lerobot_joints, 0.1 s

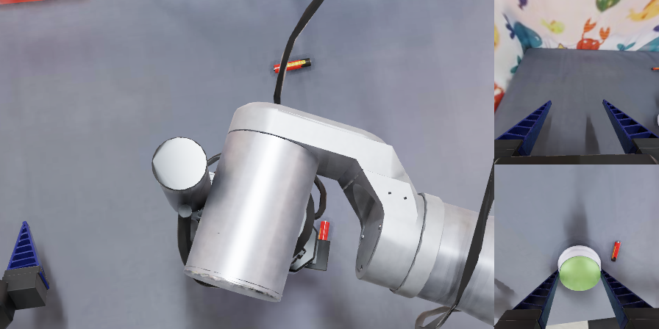R joints -54 -23 50 -82 -50 92 -7, 342 -51 36, 0 1 -100, -42 -91 -1, 77. L joints 4 8 1 -120 16 55 95, 430 213 97, 79 -15 -60, -15 -99 5, 103. Camera 309 -40 754, 17 -4 -98, -28 -96 -1
{"right_j1.pos": -54.1, "right_j2.pos": -22.7, "right_j3.pos": 49.7, "right_j4.pos": -82.3, "right_j5.pos": -50.5, "right_j6.pos": 92.3, "right_j7.pos": -7.4, "right_grip.pos": 75, "left_j1.pos": 4.0, "left_j2.pos": 8.2, "left_j3.pos": 0.6, "left_j4.pos": -119.7, "left_j5.pos": 15.5, "left_j6.pos": 55.2, "left_j7.pos": 95.3, "left_grip.pos": 100}

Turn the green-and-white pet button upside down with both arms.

{"right_j1.pos": -53.6, "right_j2.pos": -26.1, "right_j3.pos": 46.8, "right_j4.pos": -90.9, "right_j5.pos": -51.8, "right_j6.pos": 94.6, "right_j7.pos": -4.5, "right_grip.pos": 64, "left_j1.pos": 3.8, "left_j2.pos": 12.0, "left_j3.pos": 0.7, "left_j4.pos": -120.7, "left_j5.pos": 21.1, "left_j6.pos": 56.5, "left_j7.pos": 89.9, "left_grip.pos": 100}
